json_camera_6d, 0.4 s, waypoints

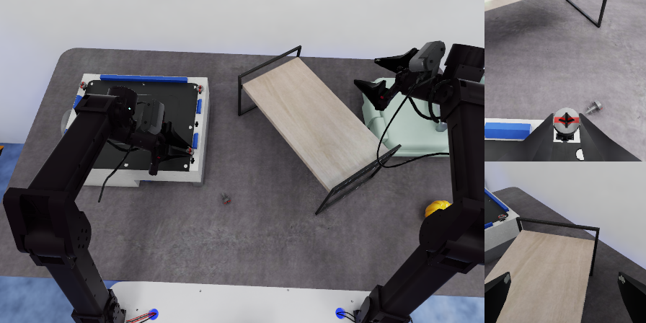R 291 -203 730, -71 -40 59, 67 -64 37, 88. L -136 -25 780, 80 28 53, 1 88 -48, 20. Camera 861, 1 -45 -89
{"right": {"position": [0.291, -0.203, 0.730], "rotation": [-0.231, -0.653, -0.721, 0.671, -0.644, 0.369], "gripper": 0.088}, "left": {"position": [-0.136, -0.025, 0.780], "rotation": [0.594, -0.389, -0.704, 0.009, 0.878, -0.478], "gripper": 0.020}}

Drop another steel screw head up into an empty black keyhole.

{"right": {"position": [0.291, -0.203, 0.730], "rotation": [-0.231, -0.652, -0.722, 0.670, -0.645, 0.368], "gripper": 0.088}, "left": {"position": [-0.138, -0.019, 0.793], "rotation": [0.595, -0.380, -0.709, 0.002, 0.882, -0.471], "gripper": 0.000}}
